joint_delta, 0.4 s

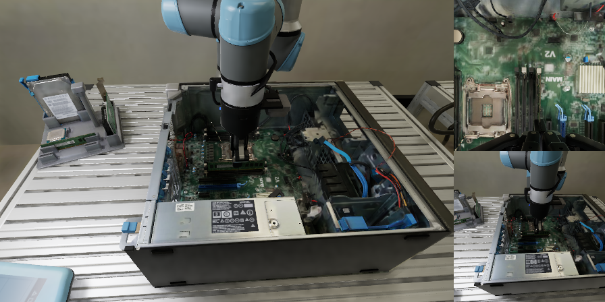R joints 67 -90 133 -133 -90 67, 412 -32 69, 1 -1 -100, 100 -1 1, 2. Camera 761 -85 469, -69 6 -72, 7 100 1

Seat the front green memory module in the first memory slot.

R500510505486500500498
